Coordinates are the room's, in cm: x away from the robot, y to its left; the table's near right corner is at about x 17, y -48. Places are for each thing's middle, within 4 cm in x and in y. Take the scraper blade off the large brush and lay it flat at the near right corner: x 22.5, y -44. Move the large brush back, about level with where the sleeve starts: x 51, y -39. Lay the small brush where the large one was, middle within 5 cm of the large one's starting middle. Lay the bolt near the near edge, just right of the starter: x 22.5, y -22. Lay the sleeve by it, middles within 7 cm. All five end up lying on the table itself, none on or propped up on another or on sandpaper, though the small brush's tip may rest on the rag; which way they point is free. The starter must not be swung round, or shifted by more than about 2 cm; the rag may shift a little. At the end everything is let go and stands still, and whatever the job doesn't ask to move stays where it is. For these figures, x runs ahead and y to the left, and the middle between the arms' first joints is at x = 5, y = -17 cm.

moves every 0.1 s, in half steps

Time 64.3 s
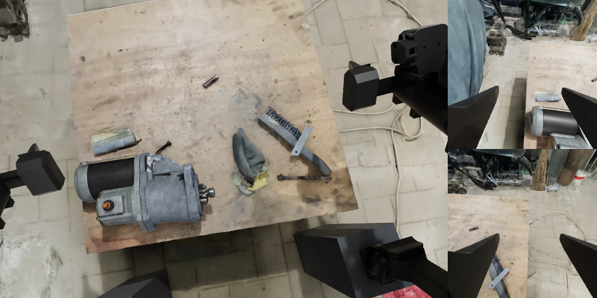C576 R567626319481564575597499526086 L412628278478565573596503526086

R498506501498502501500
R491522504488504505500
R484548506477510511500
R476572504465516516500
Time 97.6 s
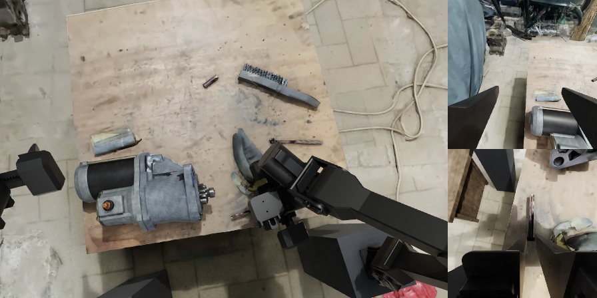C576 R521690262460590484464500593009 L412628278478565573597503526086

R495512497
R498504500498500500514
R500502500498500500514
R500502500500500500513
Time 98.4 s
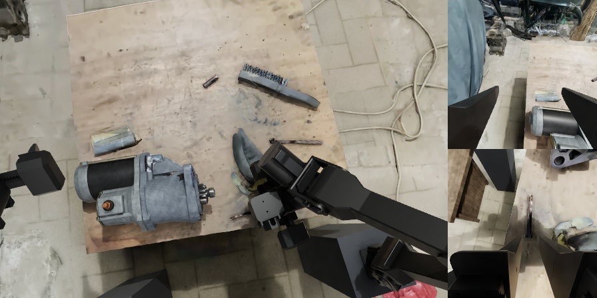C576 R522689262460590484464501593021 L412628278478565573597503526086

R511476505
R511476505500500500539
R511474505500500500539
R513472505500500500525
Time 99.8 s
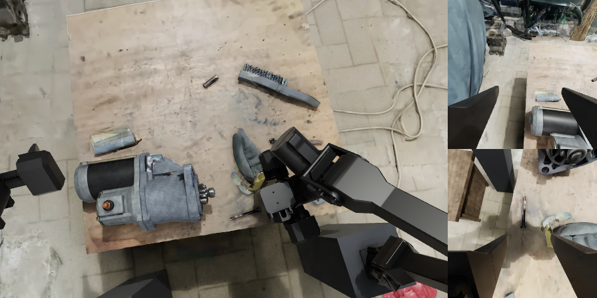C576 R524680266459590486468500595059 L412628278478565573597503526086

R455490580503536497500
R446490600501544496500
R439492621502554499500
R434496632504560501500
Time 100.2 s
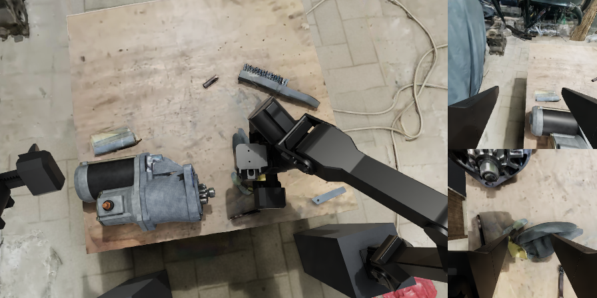C576 R514678287459591501500499600059 L412628278478565573597503526086

R436502643503564505500
R439508646502564507500
R445514645504564509500
R453518639503564511500
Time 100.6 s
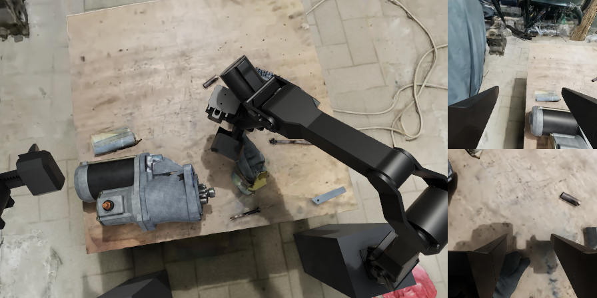C576 R503681315461589522543497590059 L412628278478565573597503526086

R462520627503560513500
R472520613503552513500
R480522590503542513500
R485518568501532511500
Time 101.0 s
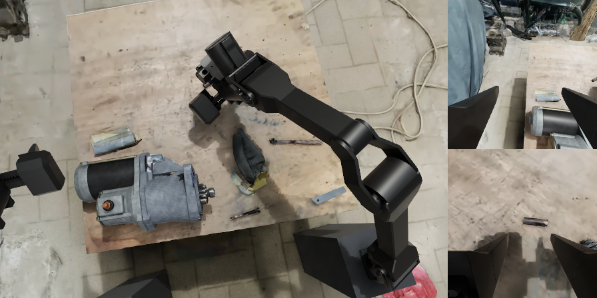C576 R498686334464586536571500571059 L412628278478565573597503526086

R492510541500520506500
R496502517501508502500
hold
hold
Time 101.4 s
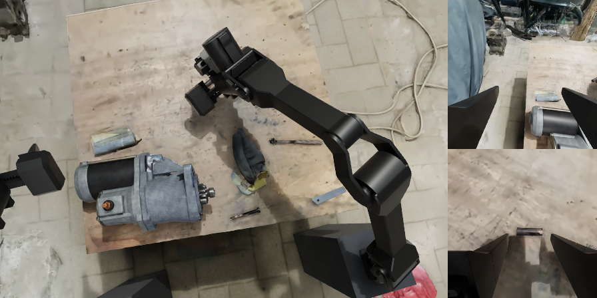C576 R497687338464585539575501566059 L412628278478565573597503526086

hold
R502504499
hold
hold
hold
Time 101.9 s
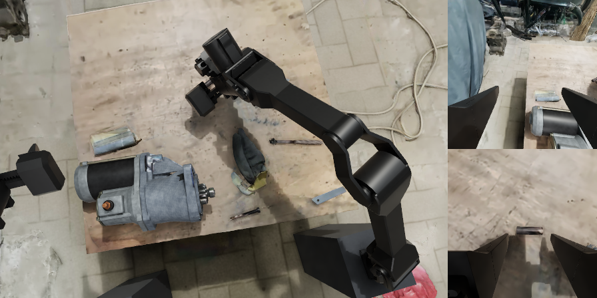C576 R497687338465585539575501566059 L412628278478565573597503526086

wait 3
R497506505
R492514508
R492518508500502500500
R496518509
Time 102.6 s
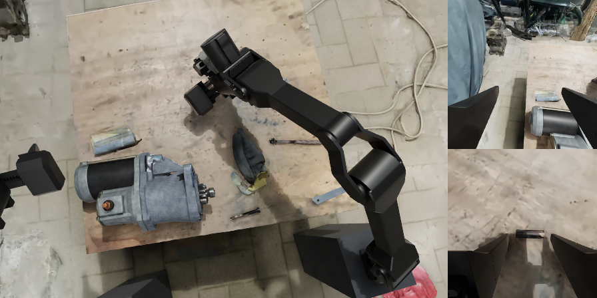C576 R496690339465585539575501566059 L412628278478565573597503526086

R494514507
R495512505
R495510503
R500506502500502500467
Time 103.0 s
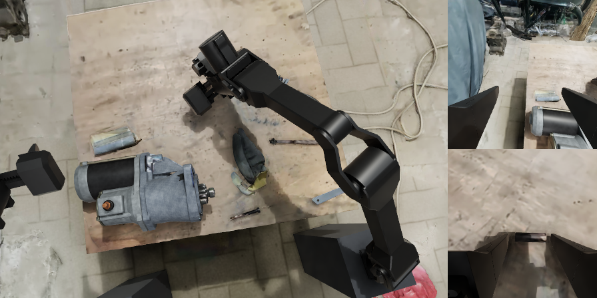C576 R495692340465585539575501566053 L412628278478565573597503526086

R500502502500502500467
R500504500498500500480
R500502502500500500489
R503492495500500500489
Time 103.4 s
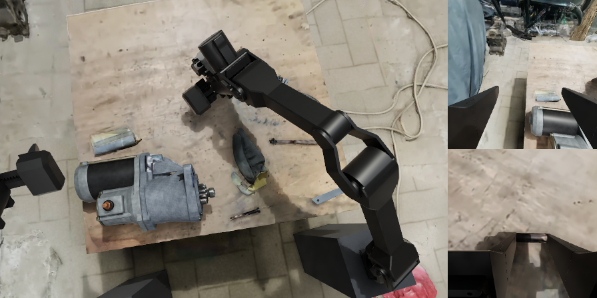C576 R495692340465585539576501565038 L412628278478565573597503526086

R509484490500500500489
R511474488
R512474486
R508484492
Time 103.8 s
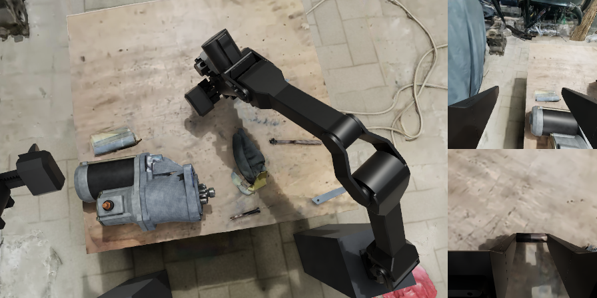C576 R497687338465585540576501565038 L412628278478565573597503526086

R503494497
hold
hold
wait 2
R498498491500496500490
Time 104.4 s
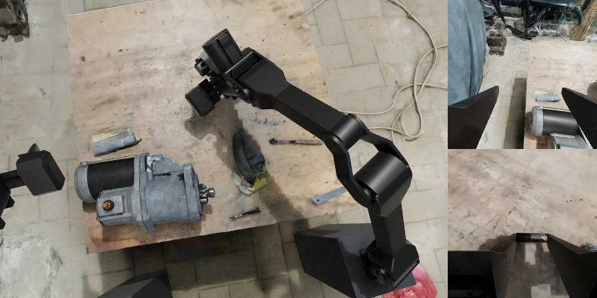C576 R497687337465585539576501565038 L412628278478565573597503526086

R498496465499484498490
R497494429498468493490
R497490396498454493490
R502488369498444493490
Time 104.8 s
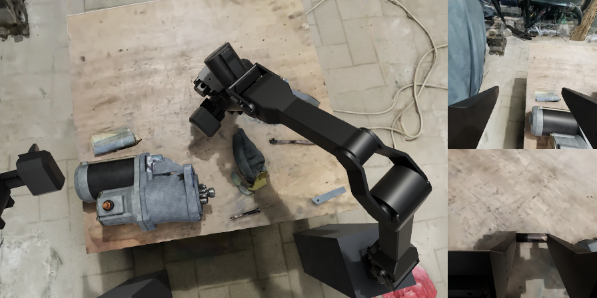C576 R497685323460587529558500581038 L412628278478565573597503526086

R513494349497436495490
R524496339499432496490
R533502335500430498490
R541504343500434502490
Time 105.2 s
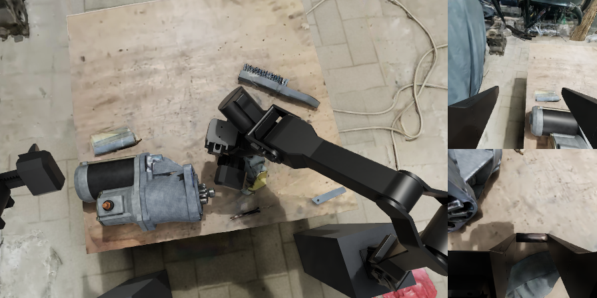C576 R501683292452587507515500599038 L412628278478565573597503526086

R546510357499440504490
R546510380501448504490
R537510408501460504490
R524506446500476502490
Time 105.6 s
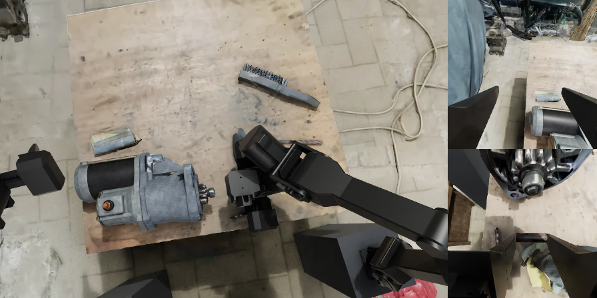C576 R508684270449586491482500598038 L412628278478565573597503526086

R510504478500492502490
R501500494
hold
hold
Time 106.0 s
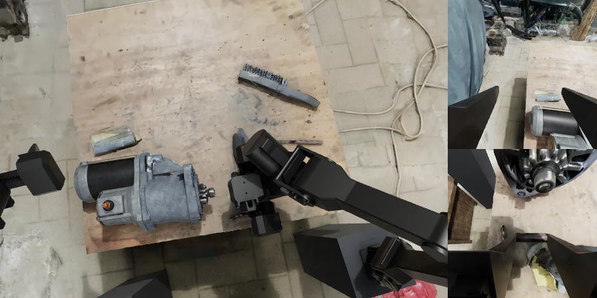C576 R509684269449585490481500598038 L412628278478565573597503526086

hold
R494510499
R488520499
R486526497
R488524497
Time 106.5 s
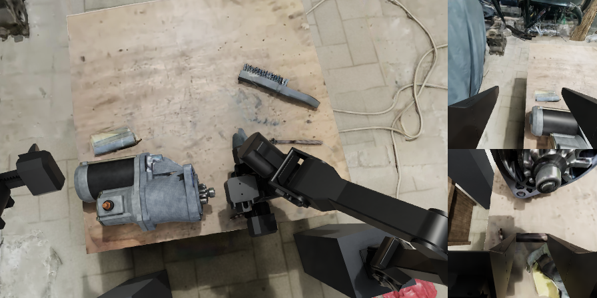C576 R507688269448585490481500598038 L412628278478565573597503526086

R488520497
R490518498
R492514498
R496512499
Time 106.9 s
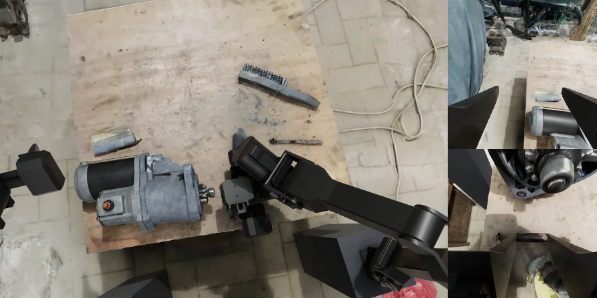C576 R505691268448585490481500598038 L412628278478565573597503526086

R496510499
R499508498499500498519
R499504498500498500519
R500500500500500500515
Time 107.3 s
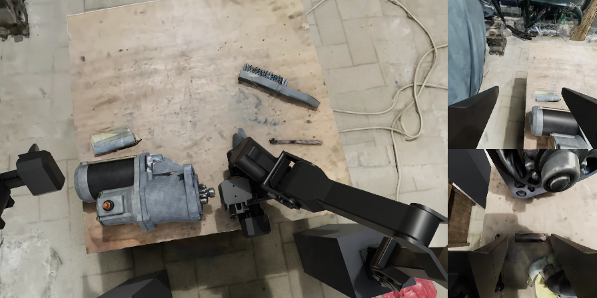C576 R504692268449585490481500598058 L412628278478565573597503526086

hold
R506492501
R512480503
R516474504
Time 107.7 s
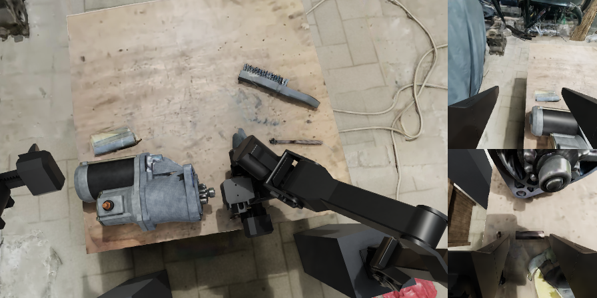C576 R506689268449585490481501598056 L412628278478565573597503526086

R517474504
R516480502
R508488500
hold
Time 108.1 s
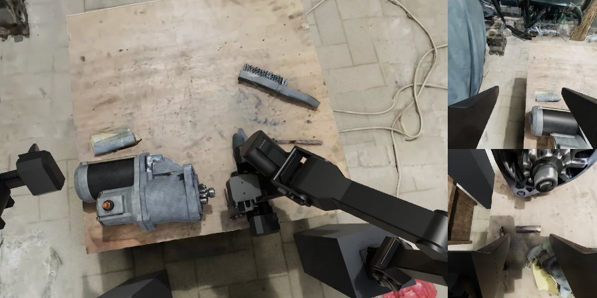C576 R508686269449585490481501598056 L412628278478565573597503526086

hold
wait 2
R498472501503500505500
R495408505507500514500
R498358501511500523500
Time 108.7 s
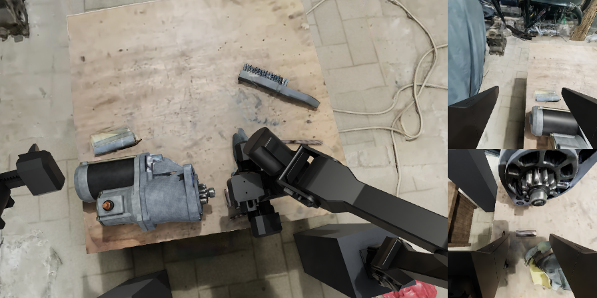C576 R507674269444582492481496598056 L412628278478565573597503526086

R505376495509500521500
R505442495504500509500
R502488499
hold
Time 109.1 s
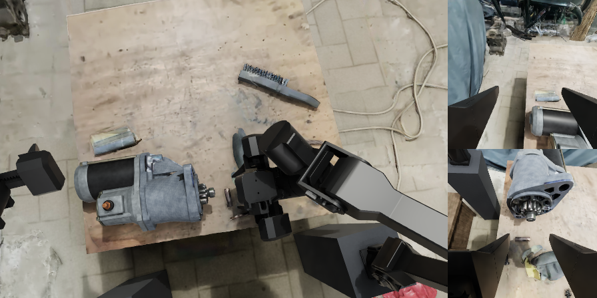C576 R508663269438578494481492598056 L412628278478565573597503526086

hold
hold
hold
hold
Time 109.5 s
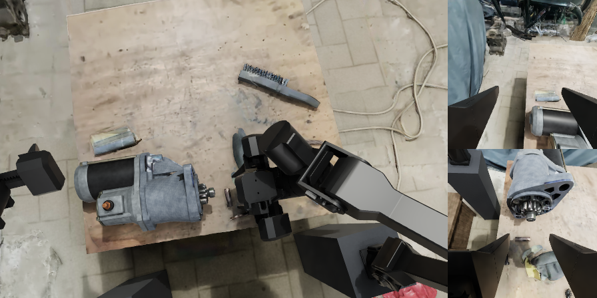C576 R508663269438578494481492598056 L412628278478565573597503526086

hold
hold
hold
hold
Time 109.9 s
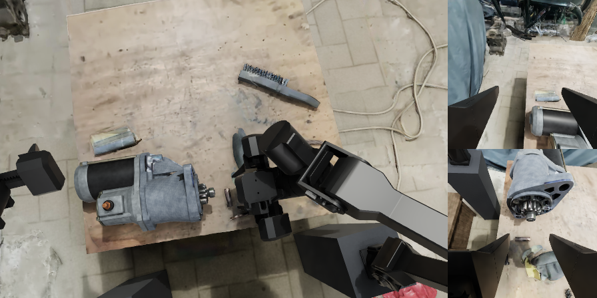C576 R508663269438578494481492598056 L412628278478565573597503526086

hold
hold
hold
hold
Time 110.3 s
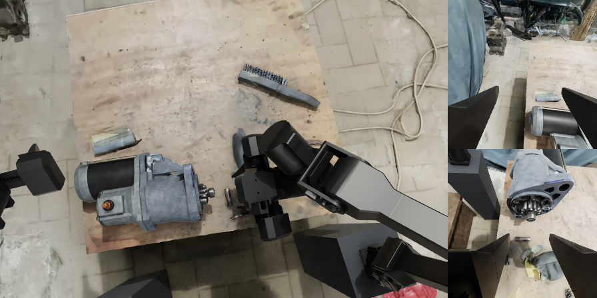C576 R508663269438578494481492598056 L412628278478565573597503526086

done
